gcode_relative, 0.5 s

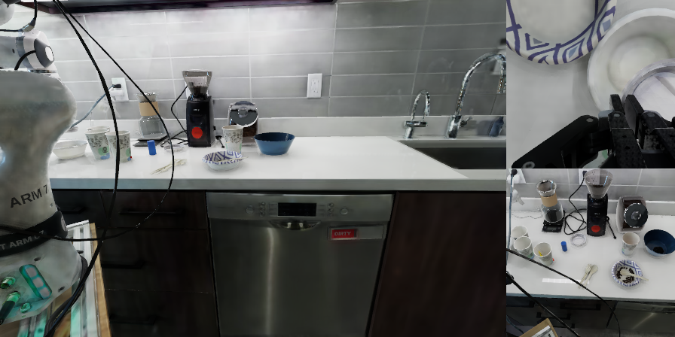R 695 -37 129, 0 0 -100, 87 -49 0, 11. Camera -554 -136 301, 78 -52 -34, -56 -83 -2

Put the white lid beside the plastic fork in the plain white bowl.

G91 G1 X0.0 Y0.1 Z-0.6 A0.0 B0.0 C0.0 S0.0
